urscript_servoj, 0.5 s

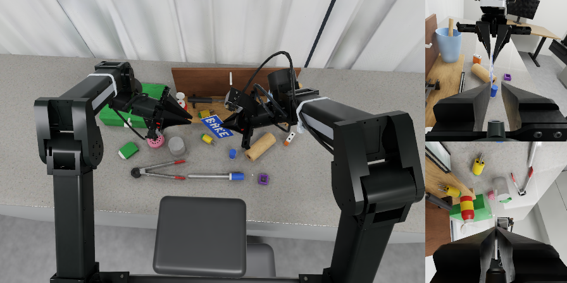R joints 11 121 75 -21 -54 -52, 400 -32 162, 5 82 -57, -96 19 19, 3. L joints -3 151 115 -87 73 -67, 411 67 178, -20 -95 -23, -96 15 22, 15. Camera 90 -10 814, 37 2 -93, 0 -100 -2
servoj([0.2002, 2.1197, 1.3167, -0.3601, -0.9433, -0.8992]) # right
rq_move(247) # right
servoj([-0.0528, 2.6374, 2.0064, -1.5255, 1.2720, -1.1717]) # left
rq_move(210) # left

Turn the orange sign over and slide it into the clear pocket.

servoj([0.2984, 2.3475, 1.9325, -1.0005, -0.2825, -1.1534]) # right
rq_move(255) # right
servoj([-0.0387, 2.6582, 2.0382, -1.6001, 1.2529, -1.1105]) # left
rq_move(208) # left
